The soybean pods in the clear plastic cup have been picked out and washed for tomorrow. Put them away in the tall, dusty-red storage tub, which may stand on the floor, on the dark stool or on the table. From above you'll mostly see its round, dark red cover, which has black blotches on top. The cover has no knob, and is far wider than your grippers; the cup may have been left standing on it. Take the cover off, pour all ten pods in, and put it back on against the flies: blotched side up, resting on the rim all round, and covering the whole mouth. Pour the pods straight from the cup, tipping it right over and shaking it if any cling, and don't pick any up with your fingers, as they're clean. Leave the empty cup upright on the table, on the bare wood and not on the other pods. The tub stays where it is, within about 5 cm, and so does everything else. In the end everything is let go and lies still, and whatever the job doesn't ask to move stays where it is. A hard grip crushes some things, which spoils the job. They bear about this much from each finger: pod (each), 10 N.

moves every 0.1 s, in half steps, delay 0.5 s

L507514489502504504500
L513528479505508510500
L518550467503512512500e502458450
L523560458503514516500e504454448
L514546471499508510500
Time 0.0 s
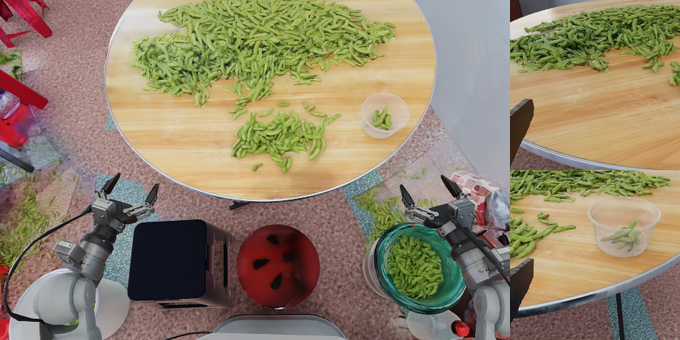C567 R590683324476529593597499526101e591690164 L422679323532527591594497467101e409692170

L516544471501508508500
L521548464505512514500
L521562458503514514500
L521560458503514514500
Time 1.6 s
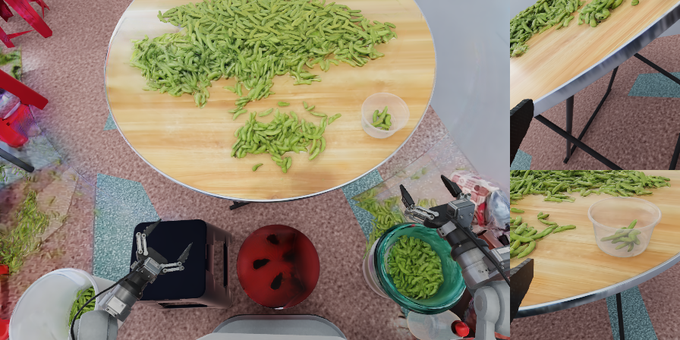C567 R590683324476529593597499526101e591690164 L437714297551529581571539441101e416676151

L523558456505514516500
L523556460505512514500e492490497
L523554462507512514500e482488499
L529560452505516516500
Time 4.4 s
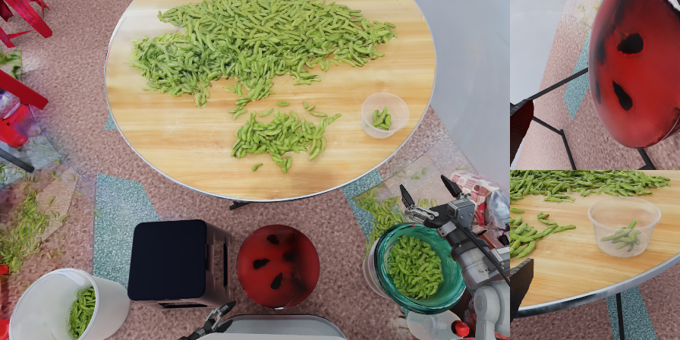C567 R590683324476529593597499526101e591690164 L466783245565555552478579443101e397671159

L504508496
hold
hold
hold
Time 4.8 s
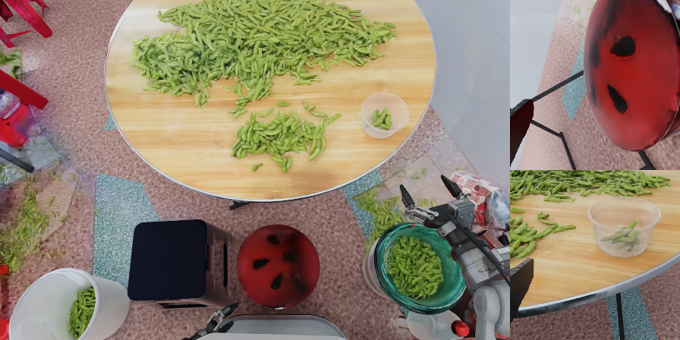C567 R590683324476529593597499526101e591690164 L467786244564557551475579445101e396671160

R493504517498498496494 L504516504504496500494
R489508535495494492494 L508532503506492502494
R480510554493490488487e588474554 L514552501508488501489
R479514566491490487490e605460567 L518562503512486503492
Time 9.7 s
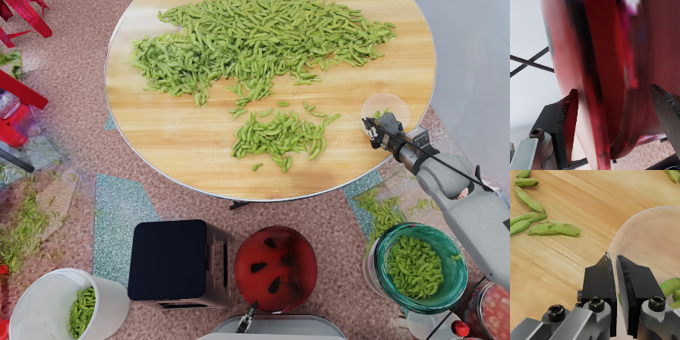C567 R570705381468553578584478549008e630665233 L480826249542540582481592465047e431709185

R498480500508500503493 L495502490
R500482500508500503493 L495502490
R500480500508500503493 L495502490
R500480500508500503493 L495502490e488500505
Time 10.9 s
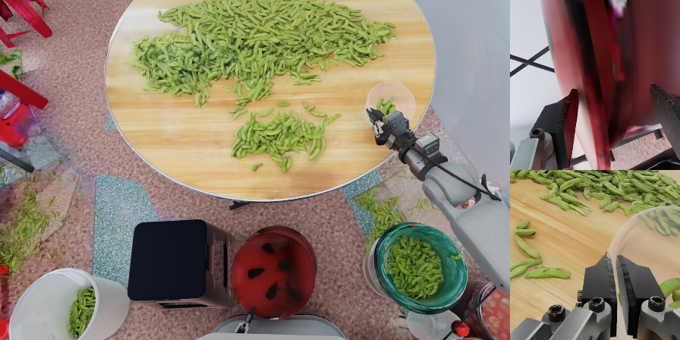C567 R570694381465538585585476546008e632661228 L477826244542540582482592465047e429709185

R500496500
hold
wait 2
R501500482 L498500500500500500537
R501500464500500504493 L500500500500500500537
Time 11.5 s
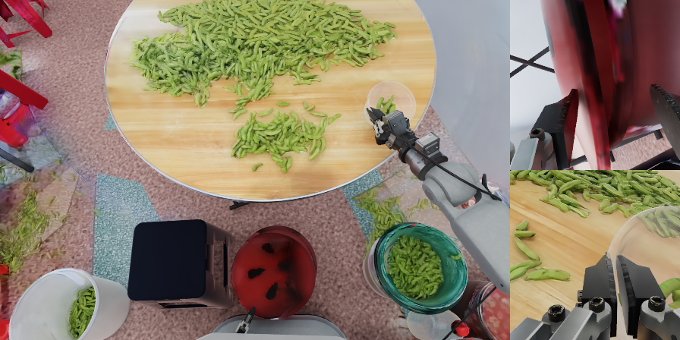C567 R570693381465538586585475546008e632661228 L477826244542540582482592465047e429709185

R500504444500500506493 L505500510500500496531
R499506430498500506493 L511500517498500494513
R498508422498498504493 L516502529497500492500
R498506422498498504493 L519502535497500492500
R499510430498498504493 L516502533499498492500
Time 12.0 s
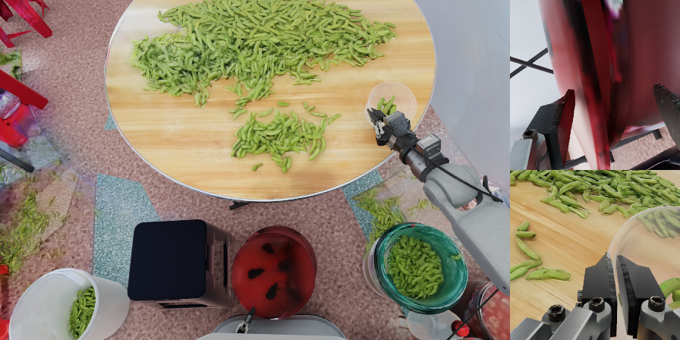C567 R570692379465537586586476546008e633659226 L477827244542540581481592465061e429709186

R497508430498498506493 L516500525499498492487
R498512424496498506493 L513502519498500494487e501508520
R499516426496498504493 L509502519498500496490e497506518
R499514426496498504493 L509488513504500496489
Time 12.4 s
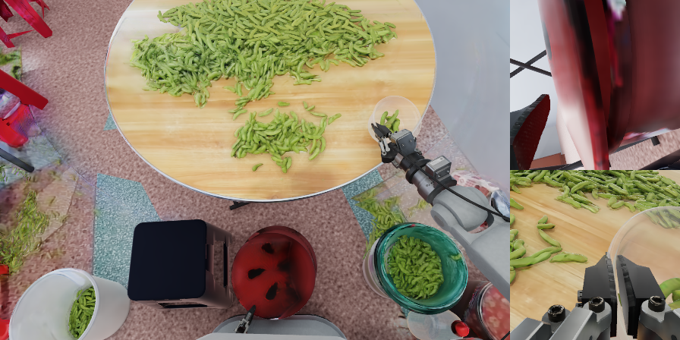C567 R571692366463535586587479545008e637646218 L478828246544541580483591463083e429709187

R500514422496500506493 L507476508506498496492
R501514426496500504493e483410511 L504476502506498496494
R498518424496500506493e483424511 L502468500510498493487
R498518422496498506493 L500464502511496491488
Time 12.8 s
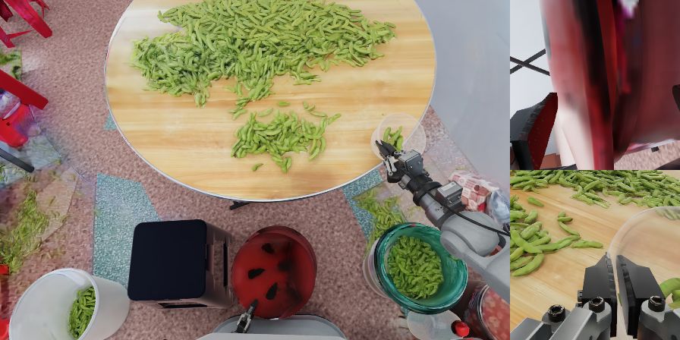C567 R572691353461532586587483546008e639627213 L480829250545540580487591461072e430711190

R499520430494498504493 L500470500512496493491
R497528436496500504493 L504472500512496493470
R491534434499500508493e503510490 L504472504512498493472
R492534446496500506493e507518483 L503478508510498493479
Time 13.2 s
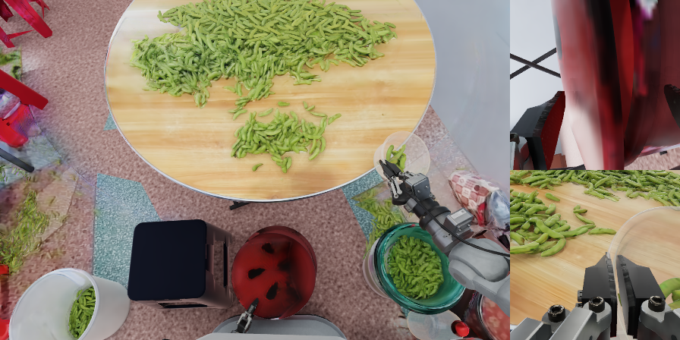C567 R572691339460530586588486546008e637609214 L481825251546536581489593465063e430711190

R489540459496502506493 L505488508504498496481
R483548461499502508493 L505494508500498498483
R483550463497500508493 L504494506500498498483
R486554469496500506493 L502488504502498498483
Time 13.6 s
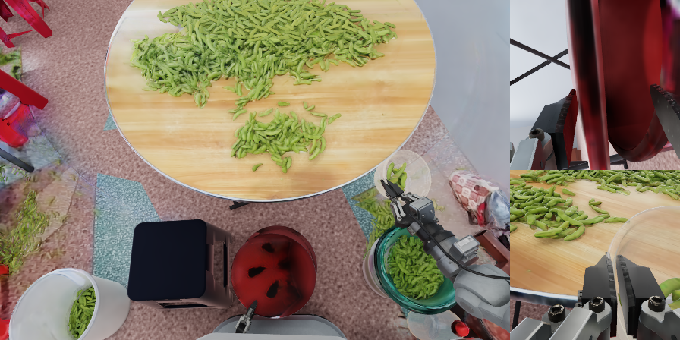C567 R571694326457529586588490547008e635602215 L481820250546528584493596472046e431711190

R480560473 L502480502e477492494
R478564474498502506493 L502474502504500496490e471490492
R484556479 L506470500506502494490
R489548481498500504493 L506468502508500493490
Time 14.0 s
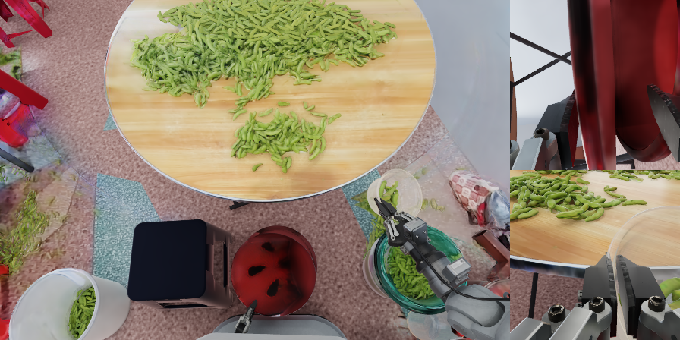C567 R568702317456528585588495547008e637609214 L481818251546525585495596474044e431711191

R491538485 L508466503508500493490
R493532486 L508470505508500493490
R495522490 L506478506506498496490
R495520492498500502493 L506480504506498496490
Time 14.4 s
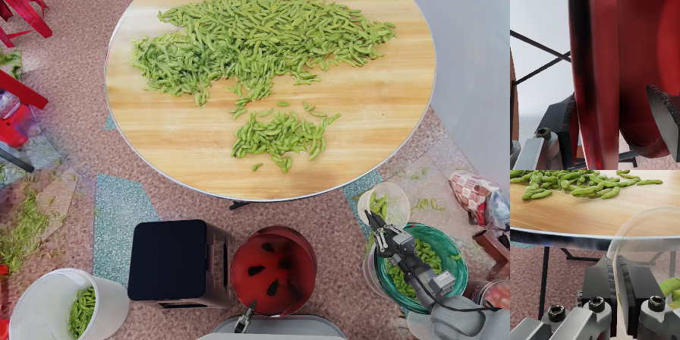C567 R563712313455526585588498547007e639621214 L480816251546525586495597475043e428710190

R495520492 L506480504506500496490
R495520490 L506478506508500493490
R495518490 L506478506508500493490
R495518492498500502493 L509480507506498494490
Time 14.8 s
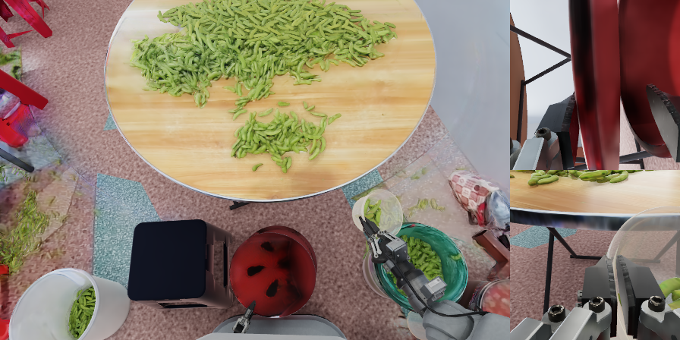C567 R561718310454525585588499547007e639628213 L480812250546521586497597478043e427709189

R495518492 L509480507506498496490
R500512494 L509484507504498496490
R500508494 L508486505
R502506496 L506488506
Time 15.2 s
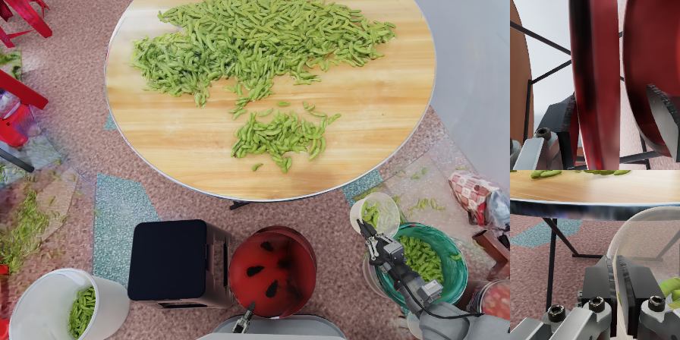C567 R560721309454525585588500548007e639631213 L480810250547518587498598481043e427709188

R502506496 L504488506
R500504498 L505490508
R500504496 L504492506
R500504498 L502496502
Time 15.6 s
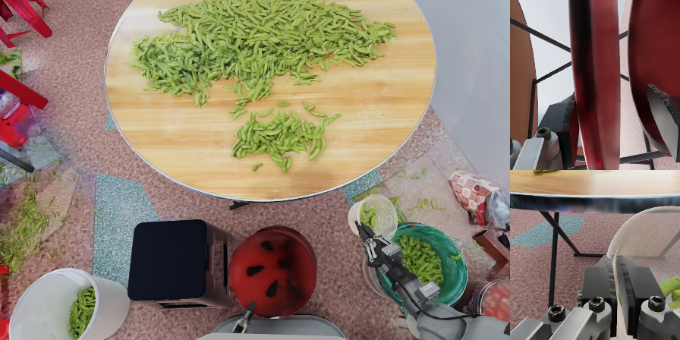C567 R559723308454525585588501548007e639633213 L480809250547516587499598482043e427709189

L502496502
hold
hold
hold
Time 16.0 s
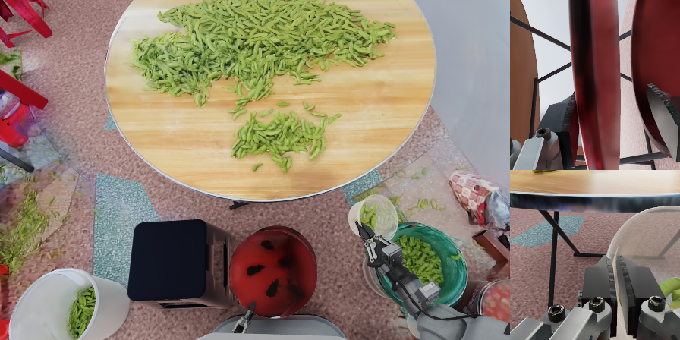C567 R559723308454525585588501548007e639634213 L481808250546516587500598482043e427709188

hold
R494508498500500502493 L496488500502500498490
R490514499498502504493 L492474501
R488518497 L484458501506498498490
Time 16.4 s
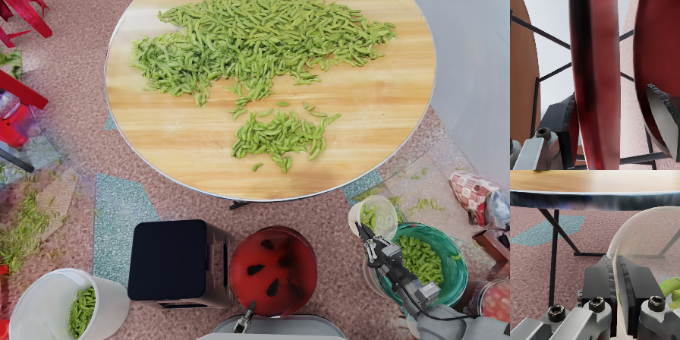C567 R559723308454525585588502548007e639634213 L481808251546515587501599483043e427709188

R488518497498500504493 L480448501508496497490
R484526497498500506493 L476442502508494495490
R482530497499502508493 L470438502508494495490
R480532495499502508493 L458444503506492498490
R479532493499502508493 L450448506506490498490
R471544494497502512493 L448462506504488500490
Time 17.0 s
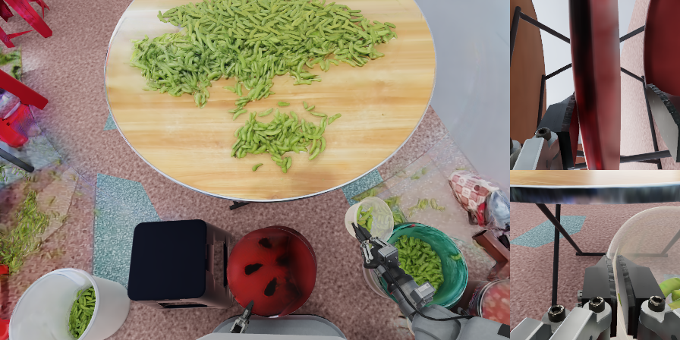C567 R557726308454525585588504547007e639638213 L479802251546512588502599485043e422706185

R461556493497502514493 L450470506504488500490
R465554492497502512493e473578466 L458478503504490500490
R467554492497502512493e469574458 L456486503502490500490e501488480
R472558496497504512493 L450492506500490500490e504488478
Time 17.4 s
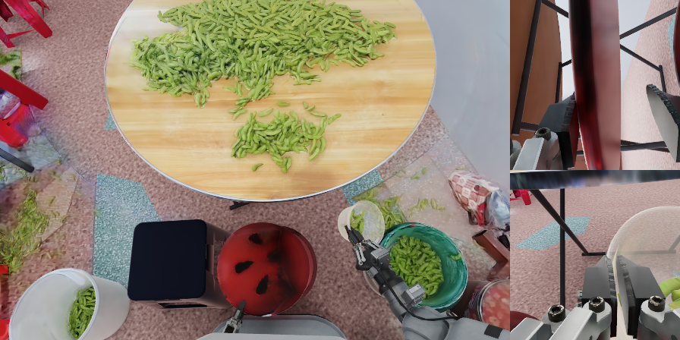C567 R553732307453523585588509546007e637647212 L472791252541507591506599490043e415701180

R472554498497504512493 L450496506500488500490
R472554496497502512493 L452498505500488502490
R466558494497502514493e449572458 L450496504500488500490
R470554496497504512493e446568450 L452498503500490500490
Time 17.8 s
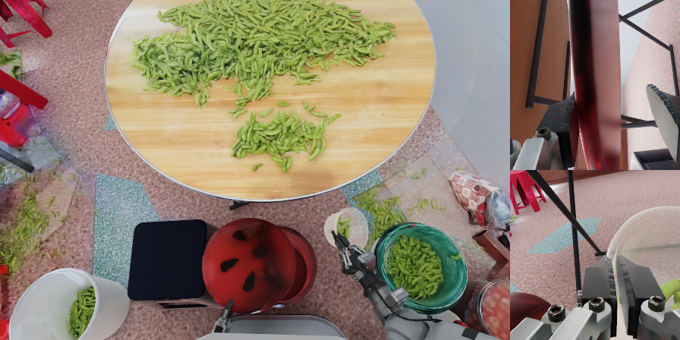C567 R545742305451520585587519545007e633661208 L463786253534504594507599493043e412697176

R476556498497506512493 L450496506500490502490
R472558498497504512493 L446498506500488502490
R470554496497502510493e439556464 L450498504500488500490e511494485
R470556496497502512493e433554459 L454498503500490500490e513496483
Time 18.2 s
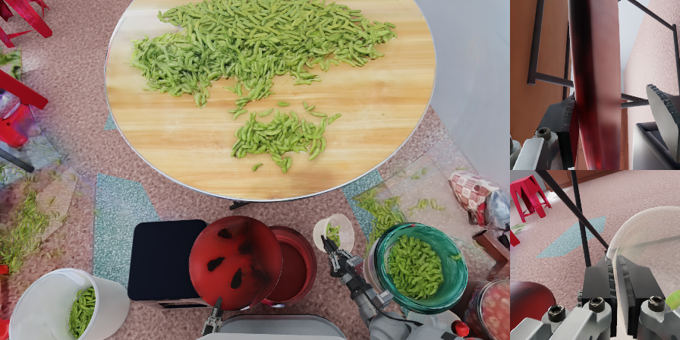C567 R538753304450518585585528544007e626675204 L454785254526504596508599494043e412696173

R476560498497506512493 L450500502500488502490
R476558496497504510493 L454500503500490502490
R472556496497502510493e426546477 L460498503500490500490
R466560496497504512493e412548472 L462498503500492500490
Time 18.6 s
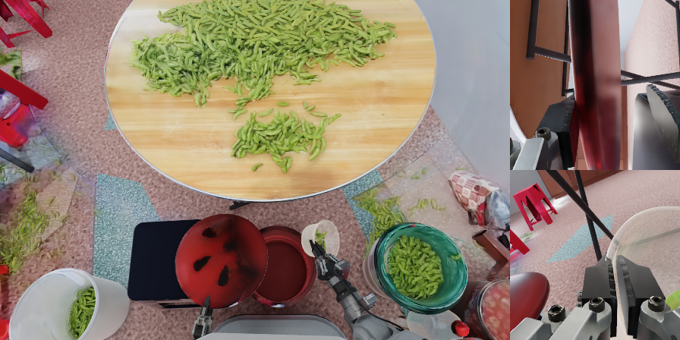C567 R530764303450515585583538542007e615688197 L445784256518504598509599494043e412695172

R476558496495506512493 L466498502500492502490
R482554495495504510493 L470498502500494502490e511498489
R482546501499502508493e429530489 L474498502e515498487
R478540500499502508493e423528484 L476500502500494500490
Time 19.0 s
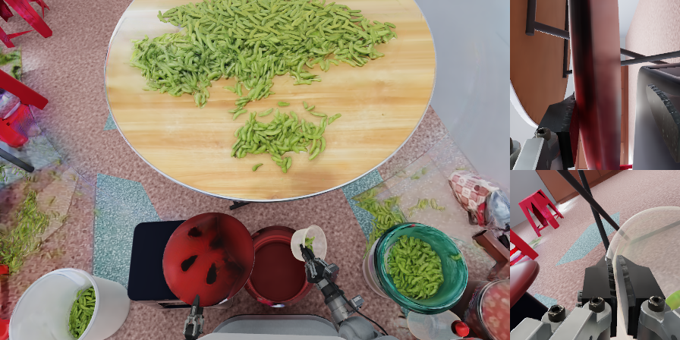C567 R523775301450512586579546540007e602698192 L436784256511504599509599495043e413694170

R496532500496506504493 L480500501
R502528498496504502493 L486500501
R494520498e457510493 L486500501500498502490
R492516501500500504493e453512491 L486500501
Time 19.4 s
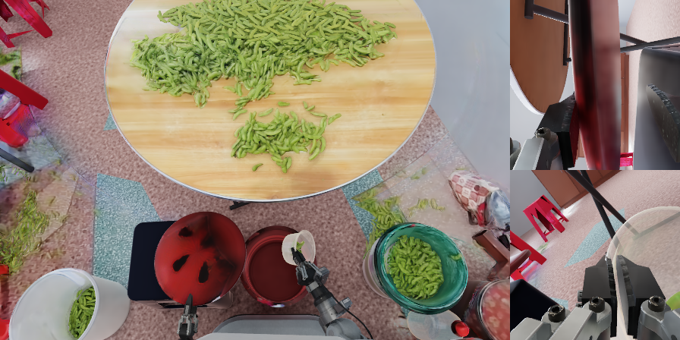C567 R516785300450510586575554538007e588705190 L431783257507504600509599496043e414694169

R500516504 L486500501500498502490
R504518502498504502493 L488500501e511498491
R502506504491504519493 L486498501500496500490e513498491
R502500502482504533493 L482500499
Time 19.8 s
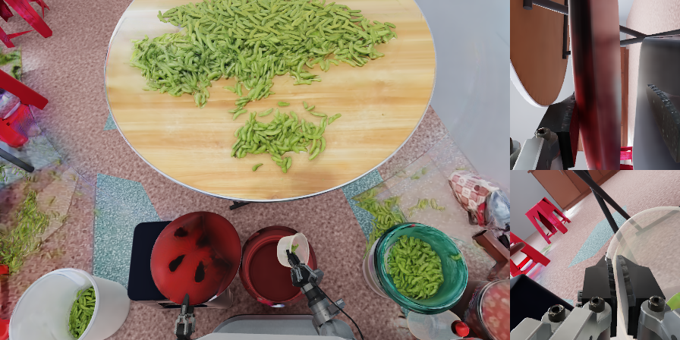C567 R512791299450509586573558536007e578709188 L428783257504504600510599496043e415693168

R504500502477506544493e481498485 L484500499
R502498502476506550493e481498485 L488500501500498502490
R504498504474508552493 L488500501
R508500501472508552493 L492500501
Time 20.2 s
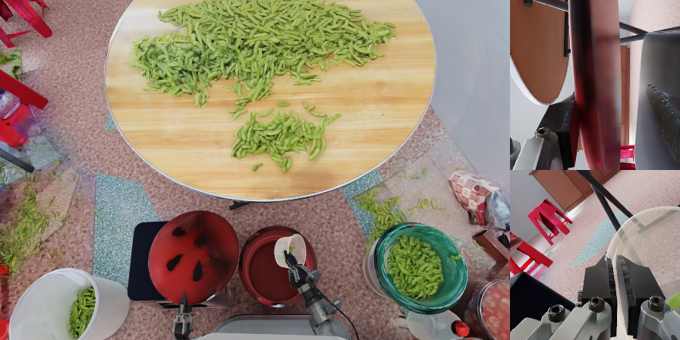C567 R511794299451508587571562534007e571711188 L426783258503503600509599496043e416693167

R502496500472506554493
R500494502474506554493 Le512500493
R502496504474508552493 Le512500493
R502496502474508552493e510498501 L496502498
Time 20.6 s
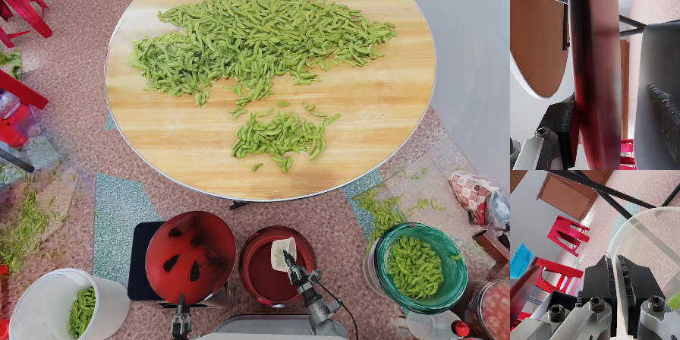C567 R510795299451507587547586519007e568711186 L424783258501504600510599496043e417693166

R502498502474506552493e514498503
R496498498476502550493
R498496502476504550493
R500496502474506552493
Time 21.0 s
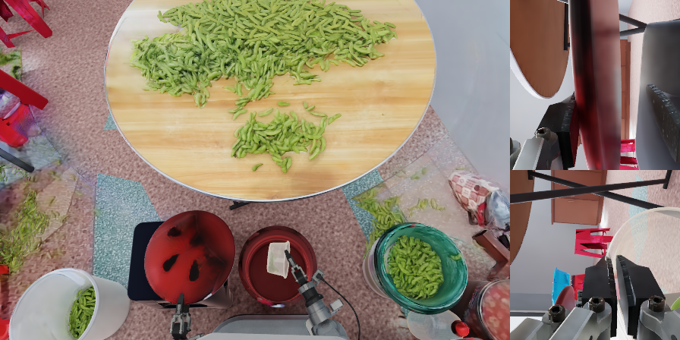C567 R509795298453507588510599498007e567711184 L424783258501503600509600497043e418693166

R502498502474506552493
R502498502474506552493e518498503
R504498502475506548493e527498508
R492496499477502544493
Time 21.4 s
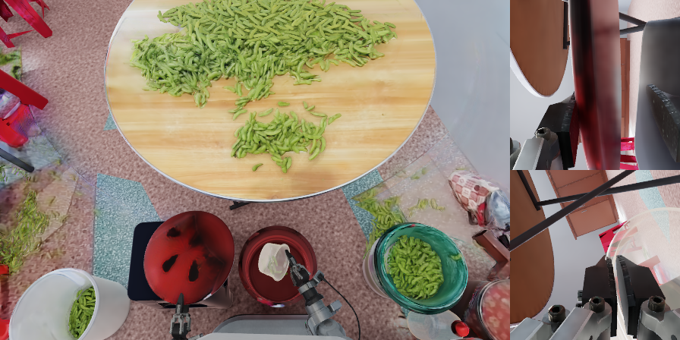C567 R508795298454506589472594479007e568710184 L424783258500504600509600496043e418693166

R492496499483502535493
R498496500488502525493e523500512 Le510500493
R502498502495502512493e525500514 Le510500493
R494498500
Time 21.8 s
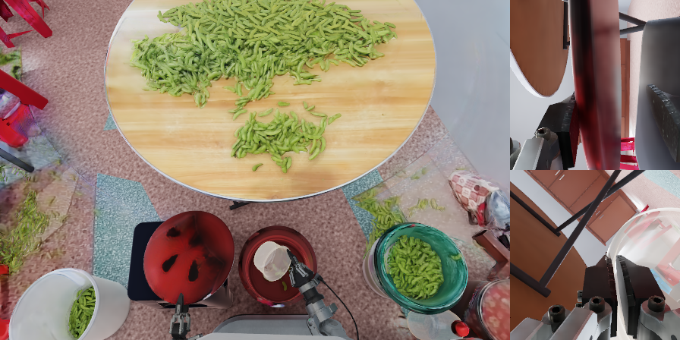C567 R509795298457507590438570465007e568710183 L423783258500504600509600496043e418693166

R496498500
hold
hold
hold
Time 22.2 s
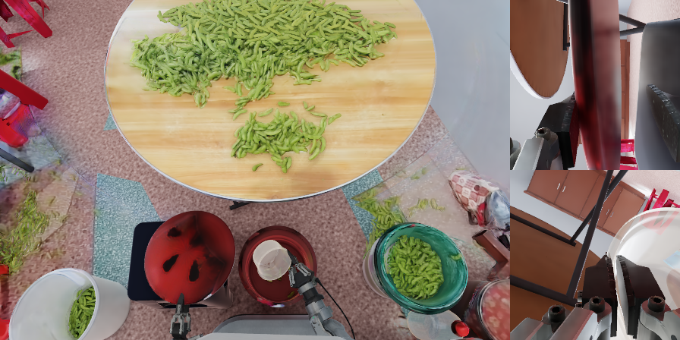C567 R508794298458507590423550460007e571709184 L424783258501504600509600496043e419694166

hold
hold
hold
hold
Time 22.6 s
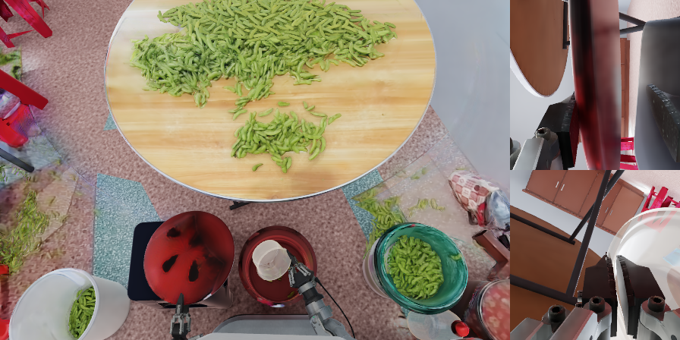C567 R507794298457507590423549459007e572710185 L424783258500504600509600496043e420694165

R500500500517496465493
R500500500535492431493
R502502500540492421493
R502504500540492421493e514504521
R502502500541492423493e514504521
R500502500540490421493
R508484501524492448493 L514500499500502500490
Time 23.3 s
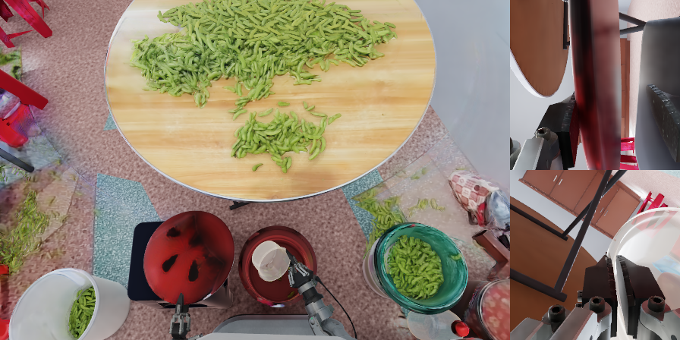C567 R507794298456507589434565463007e573710186 L423783258500504600509600496043e420694165

R518464503508496477493 L526500498500506500490
R528442504507496483493 L542502495500510500490
R528430504507494481493 L548502497500512500490
R525446506505496486493 L536500497500508500490
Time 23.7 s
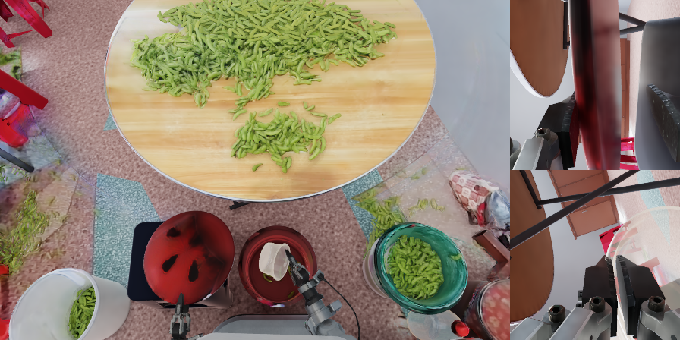C567 R509795298454506589485598486007e575710188 L424783258500504600509600496043e420694165

R521442507507496487493 L534498500500508500490
R526438504507496483493 L540498499502510500490
R536430505507494479493 L548500497502512500490
R520448505505496488493e533470480 L528500500500506500490
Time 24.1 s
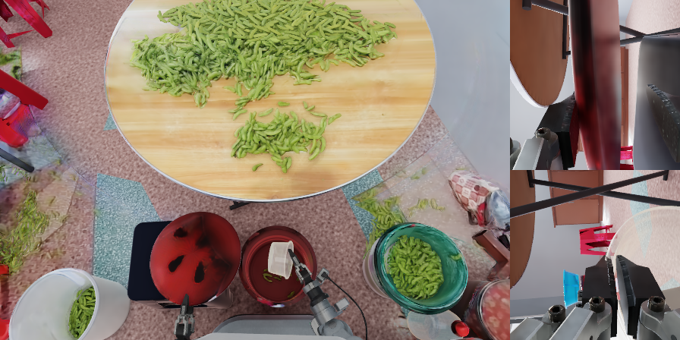C567 R513788298451509587508599494007e583706186 L429784257505504600509600495043e420694165

R520446505505496488493e529468480 L530500502500506500490
R528442502505496484493 L538498499502508500490
R539426507507496479493 L548500497502512500490
R523448508505498488493 L532498500502508500490
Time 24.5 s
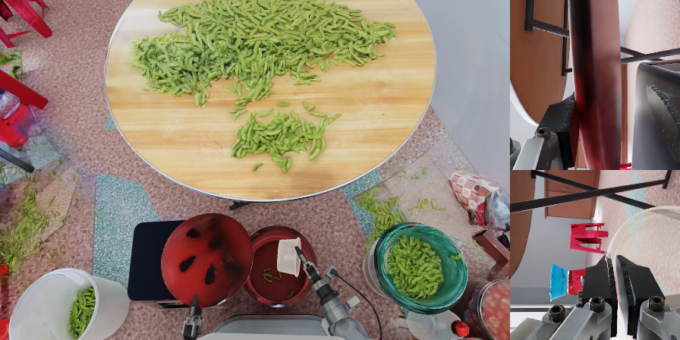C567 R519778299449513585520598497007e594699182 L437784256512504599508600495043e420694165

R518446505505496488493 L530498500500508500490
R528442504505494482493 L538500499500508500490
R535426508509494479493 L548498497502512500490
R521446507507496487493 L532500500502508500490
